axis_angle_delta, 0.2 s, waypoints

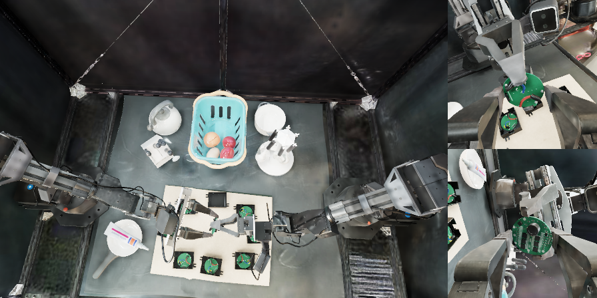R -95 -1 211, -6 99 -11, 3 12 99, 40. L -93 8 213, -20 -96 -22, -94 25 -24, 43. Camera -149 -20 959, 34 1 -94, 4 -100 1

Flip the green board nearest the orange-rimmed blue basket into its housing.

right position: 0.0 0.0 0.0; rotation: 0.85 -0.16 -0.51 0.3; gripper: 5.4
left position: 0.0 0.0 -0.1; rotation: 0.86 -0.49 -0.09 0.5; gripper: 3.2
